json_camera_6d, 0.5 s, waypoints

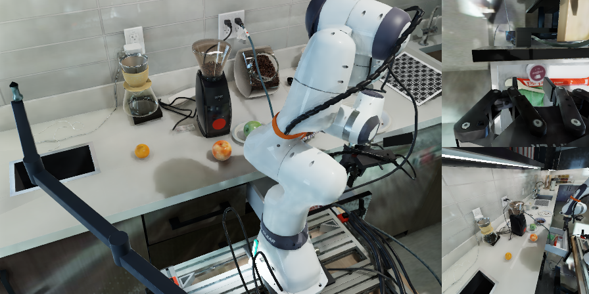R 417 129 1398, -8 83 55, -92 15 -36, 44. Camera 966, 0 -77 -64
{"arm": {"position": [0.417, 0.129, 1.398], "rotation": [0.380, 0.539, -0.752, -0.922, 0.152, -0.357], "gripper": 0.044}}

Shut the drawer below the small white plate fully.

{"arm": {"position": [0.482, 0.173, 1.361], "rotation": [0.391, 0.586, -0.710, -0.905, 0.105, -0.412], "gripper": 0.000}}
